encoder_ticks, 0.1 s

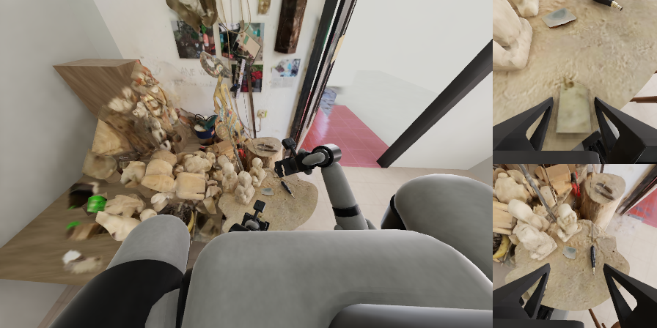R joints 5 19 -7 -140 38 90 19, 487 -120 248, 55 20 -81, 34 -94 0, 89. L joints 38 26 -30 -133 -5 52 1, 321 -2 41, 48 -35 -80, -48 -87 9, 69. Torso joints 630. Base. Camera 63 60 709, 70 -1 -72, -1 -100 0
2111,2264,1967,450,2480,3067,2268,89,2479,2342,1701,535,1994,2642,2065,69,630,0,0,2048

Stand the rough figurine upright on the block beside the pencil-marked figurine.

2111,2264,1967,450,2480,3067,2268,89,2485,2344,1701,516,1993,2658,2063,70,630,0,0,2048
